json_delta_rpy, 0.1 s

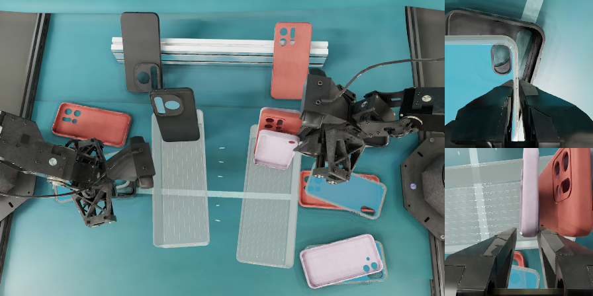R 47 -147 134, 0 57 -82, 98 -15 -10, 16. L -28 213 32, 1 -2 -100, -96 -28 0, 2. Camera -158 -31 790, 28 3 -96, 4 -100 -2

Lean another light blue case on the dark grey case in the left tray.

{"right": {"position": {"x": -0.3, "y": -1.2, "z": 1.5}, "grip": 0.23}, "left": {"position": {"x": -0.2, "y": -0.3, "z": 0.4}, "grip": 0.00}}
